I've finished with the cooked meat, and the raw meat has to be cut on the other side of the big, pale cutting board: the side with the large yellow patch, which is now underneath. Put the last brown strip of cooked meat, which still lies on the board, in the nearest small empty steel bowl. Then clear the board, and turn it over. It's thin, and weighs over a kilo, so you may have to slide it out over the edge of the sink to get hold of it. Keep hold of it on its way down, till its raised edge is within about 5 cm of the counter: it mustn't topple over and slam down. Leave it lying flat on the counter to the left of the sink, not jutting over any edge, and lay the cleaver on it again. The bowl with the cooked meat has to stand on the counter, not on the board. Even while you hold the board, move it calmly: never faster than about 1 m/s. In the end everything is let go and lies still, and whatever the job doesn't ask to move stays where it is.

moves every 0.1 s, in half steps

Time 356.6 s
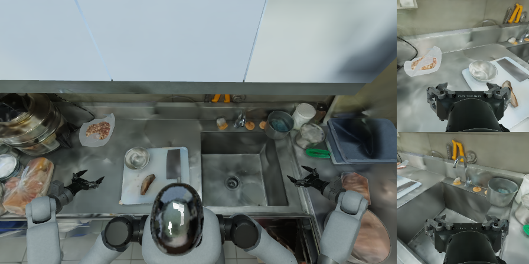C558 R631769352456556570584500554102e616740226 L374771347530558575593497465102e380736207

L529512512518520509500
L561524525537540520500
L575534526541546520500
L575532526541544520500
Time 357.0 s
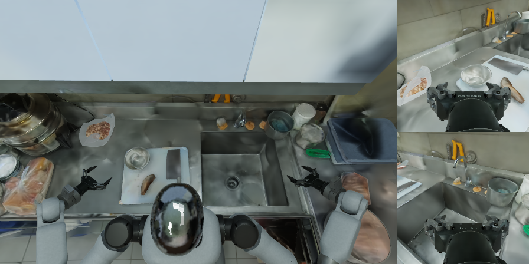C558 R631769352456556570584500554102e616740226 L383774351542546578582517446102e381740207

L573530526541544520494
L575530528541546520494
L573532528539548522493
L571534526537548524500
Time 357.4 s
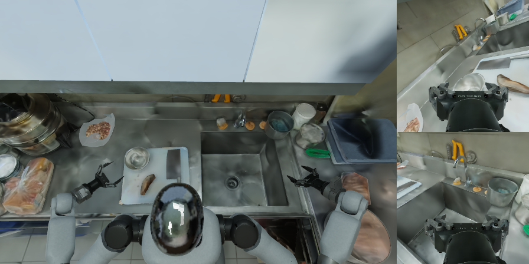C558 R631769352456556570584500554102e616740226 L401781357564531570550552431096e376749216

L571532518530548534495
L571532512524548541500
L574524502515548549495
L574522494507546556500
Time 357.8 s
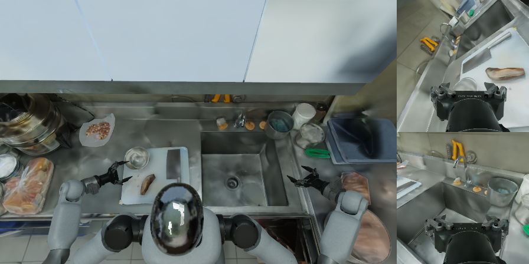C558 R631769352456556570584500554102e616740226 L415788359573545551505571429091e366749230

L573516486503544562500
L571514482499540566500e444456579
L569512480499540566495
L571510478499542566495
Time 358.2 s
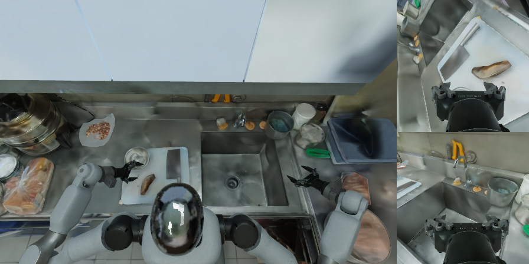C558 R631769352456556570584500554102e616740226 L426792357558574533460562433088e356741244

L550514473501548560495
L534510470503558554500
L509510472505560548500
L501508474508564542500
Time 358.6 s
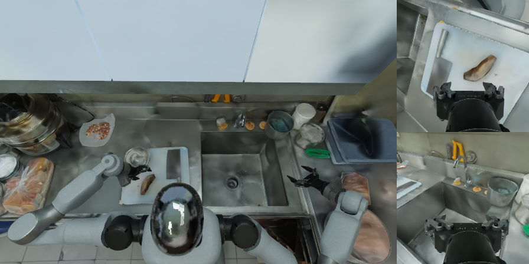C558 R631769352456556570584500554102e616740226 L432794351531594517414535464084e348720271

L493508474508564538500
L489508475508564536500
L491512476506562534495
L491516476506560534495
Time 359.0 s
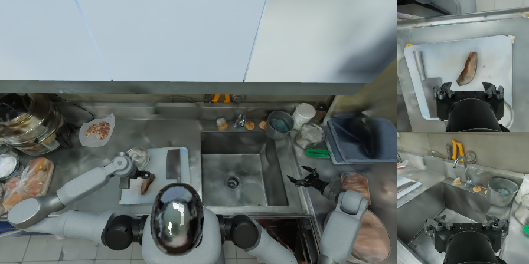C558 R631769352456556570584500554102e616740226 L430796347511598513401510508082e349711282

L495540484503544524495
L499566488501528516500
L499548490500512508500
L501516490
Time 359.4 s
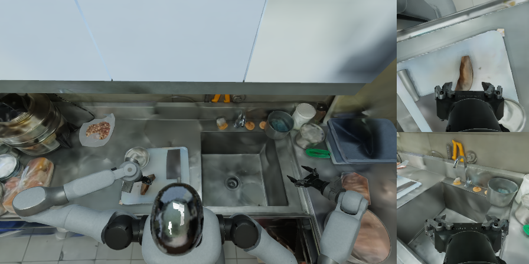C558 R631769352456556570584500554102e616740226 L429805345503599513403500526079e350707290

hold
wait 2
L502532502
L502562504
L500564498
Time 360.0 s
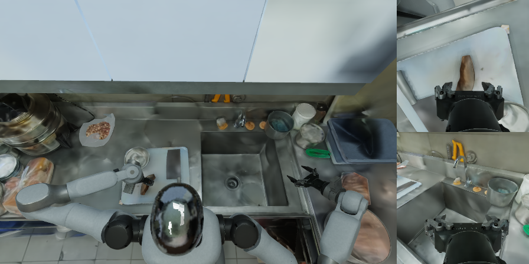C558 R631769352456556570584500554102e616740226 L430812346504599514403500526079e351707293

L498550502
L498528502498500500460
L496512500498500500460
L498504502500500500460
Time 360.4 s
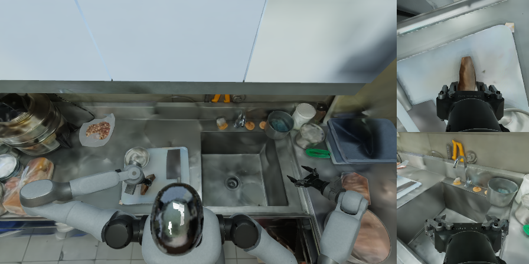C558 R631769352456556570584500554102e616740226 L430817347504599513403500526049e352707296

L500502500500500500460e504490506
L500502500498500500460e504488506
L498502500498500500460
L498502500500500500460
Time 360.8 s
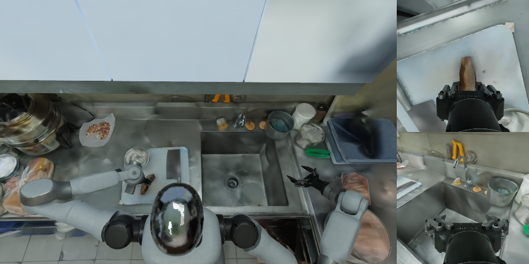C558 R631769352456556570584500554102e616740226 L430817347504599513404500526041e352706297

L498502500500500500460
hold
hold
L498456502
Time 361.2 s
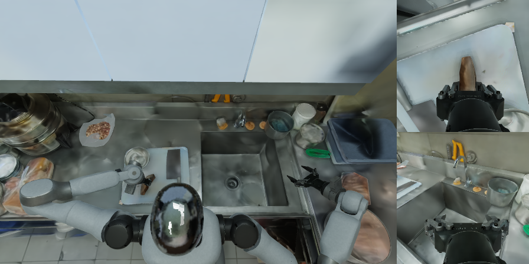C558 R631769352456556570584500554102e616740226 L430817347504599513404501526041e352706297

L498412506502500502490
L491398552524498505490
L480408581536498508490
L471424595540494506490
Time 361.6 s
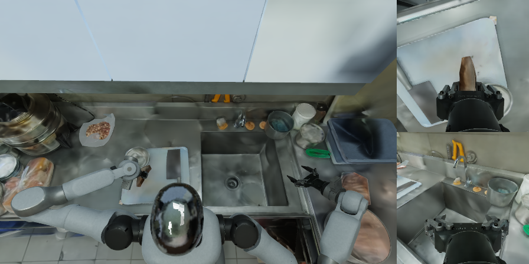C558 R631769352456556570584500554102e616740226 L425798357499596528403492523041e350707289

L466432604544490506490
L460448606538478494490
L458456608535470482490
L455480598527470479490
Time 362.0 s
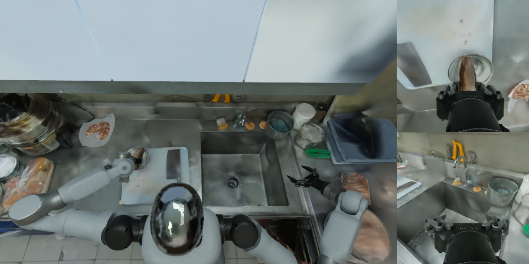C558 R631769352456556570584500554102e616740226 L417789379497586552400494505041e349711283

L462502580521474481490
L478508543511484489490
L491504512502496496490
hold
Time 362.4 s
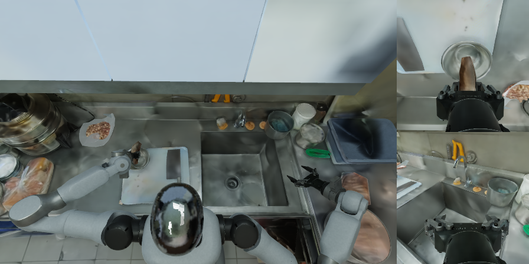C558 R631769352456556570584500554102e616740226 L413790386498583556400501496041e349712282

L500496502
L502496504
L502494504
L502496502
L500496502
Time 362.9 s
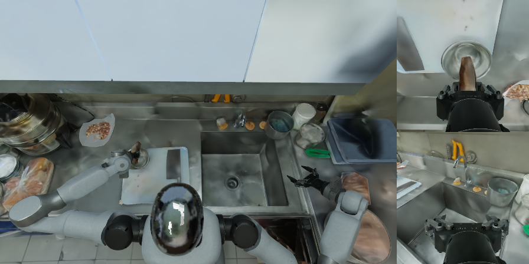C558 R631769352456556570584500554102e616740226 L413790386498582557400501496041e349712282

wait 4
L502534502
L502568502
L498588494
L496580496
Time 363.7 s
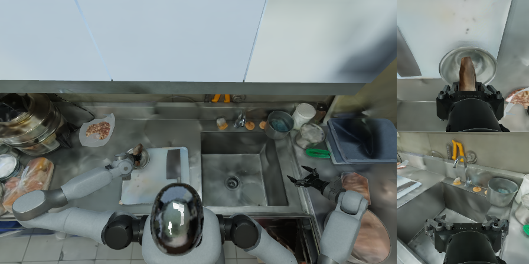C558 R631769352456556570584500554102e616740226 L414801387499582558400501496041e349710287

L496564498
L496554494
L496530498
L496514496
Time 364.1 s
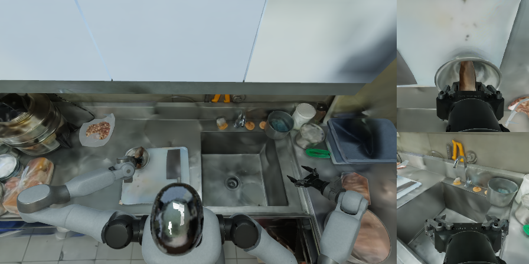C558 R631769352456556570584500554102e616740226 L414809387498582557400501496041e350709291

hold
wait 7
L500500500500498500524
L500500500500498500524
L503462490500500500522
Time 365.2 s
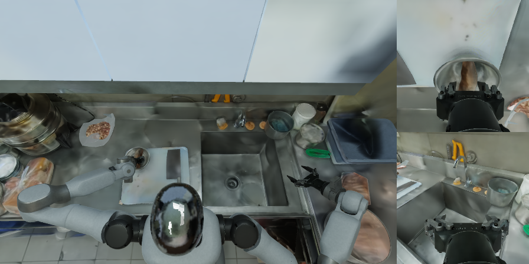C558 R631769352456556570584500554102e616740226 L413808386497582557400500495060e350710290

L503424482500500500507
L511400483
L511402479502502500500
L532434472493518510492
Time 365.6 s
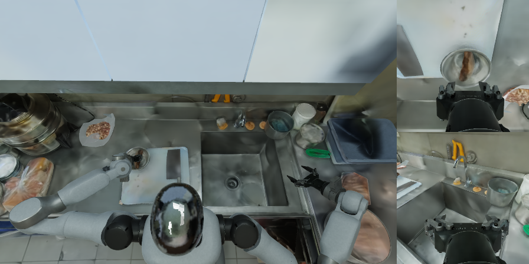C558 R631769352456556570584500554102e616740226 L414792381497583555400498498063e349712282

L552462465485532519492
L560492463481536525486
L560506467481538527490
L554526467481534525488
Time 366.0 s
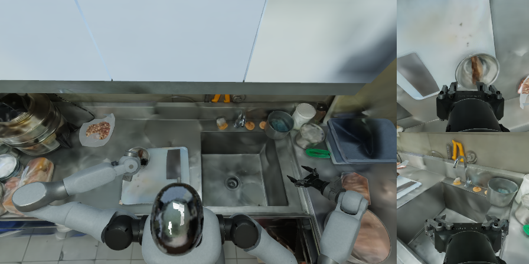C558 R631769352456556570584500554102e616740226 L424790375496589545403485521050e352703293

L546534470483530521492
L525524481489518511495
L506506494496504504500e511484517
Le504490504
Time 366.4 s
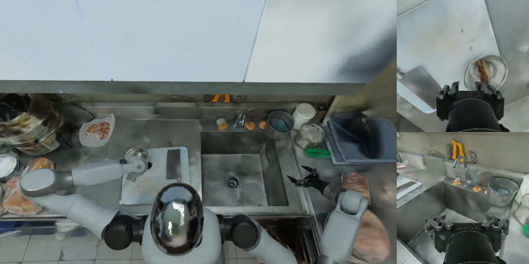C558 R631769352456556570584500554102e616740226 L430795371493592539409478535043e357696305

hold
hold
hold
L501536512
L501572526
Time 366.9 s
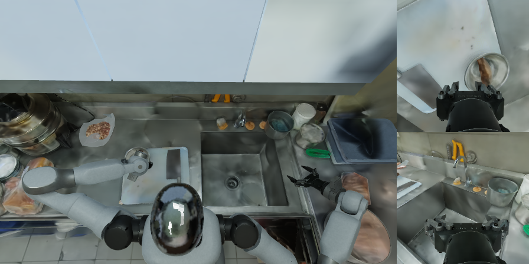C558 R631769352456556570584500554102e616740226 L431799373493591540409478535043e358696307

L495578522
L493558520
L495530512500500500460
L498512504500500500460
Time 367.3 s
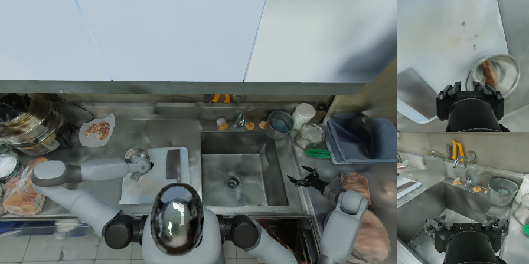C558 R631769352456556570584500554102e616740226 L430808376493592539409478535022e361698313

L500502500500500500468e506488504
L500502500500500500488e506486504
L500502500500502500495
L500500500500500500495
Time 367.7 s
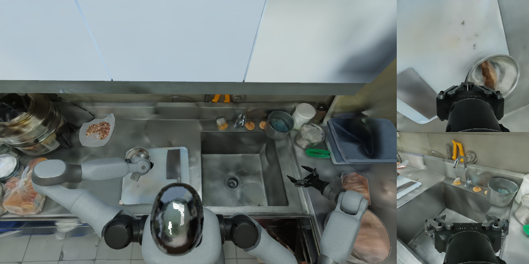C558 R631769352456556570584500554102e616740226 L430809377493592539409478535005e361697314

L500500498500500500495
hold
hold
hold
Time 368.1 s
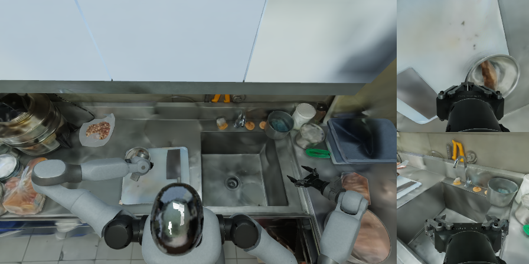C558 R631769352456556570584500554102e616740226 L430809377493592539409478535005e361696313

L498460500
L498418500
L465412520504488500495
L430434528504476500495
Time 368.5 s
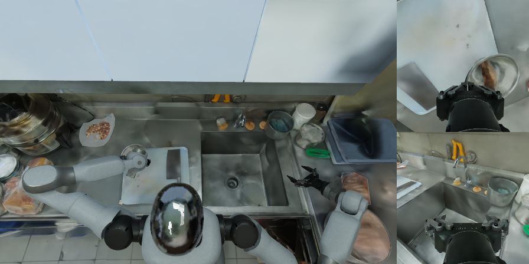C558 R631769352456556570584500554102e616740226 L427798376491592538408478533005e359694307

L396470533502466500495
L384490536502464500495e479510449
L378502532502462500495e482510457
L380500534502462500495
